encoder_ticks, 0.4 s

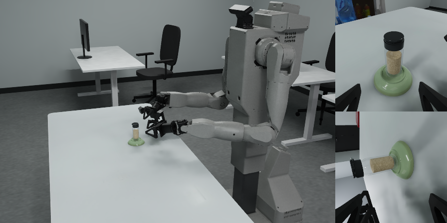R joints 0 -15 -1 99 -112 -39 -38, 610 -199 85, 68 57 -46, -36 -29 -89, 85. L joints 9 11 -26 -92 7 19 20, 637 -50 101, 69 -67 -26, -70 -71 -1, 71. Torso joints -262. Base. Camera 1202 1731 894, -33 -88 -34, -94 35 0
2052,1878,2031,3174,774,1609,1611,85,2148,2171,1757,1007,2133,2261,2276,71,-262,0,0,2048

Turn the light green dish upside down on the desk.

done
